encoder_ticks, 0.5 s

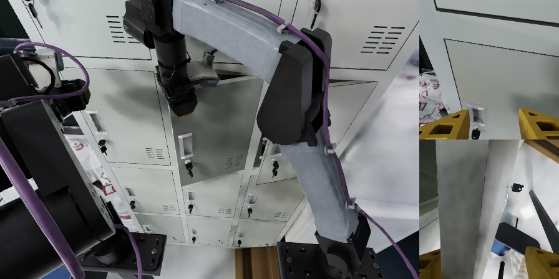R joints 54 129 136 -88 10 113, 297 123 183, 23 3 -97, -85 -49 -22, 56. L joints 40 60 31 7 28 6, 308 387 200, 93 17 -32, 20 -98 8, 35. Camera -143 25 525, 68 3 -73, 6 -100 2
2657,3512,3601,1046,2159,3335,56,2508,2733,2406,2129,2370,2112,35

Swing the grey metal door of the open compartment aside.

2692,3323,3338,1025,2128,3073,56,2508,2733,2406,2129,2370,2112,35
